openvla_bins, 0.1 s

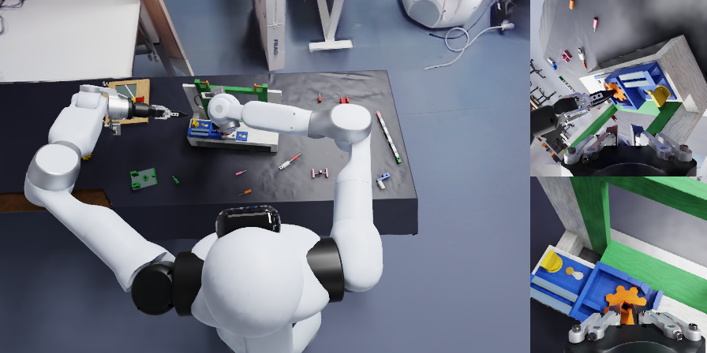R -149 -187 1192, -10 0 100, 94 -33 9, 16. L -290 -222 1127, 86 0 51, -48 -30 82, 17. Camera 1167, -1 -34 -94

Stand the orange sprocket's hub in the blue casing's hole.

128 128 128 128 128 128 0 128 128 128 128 128 128 51
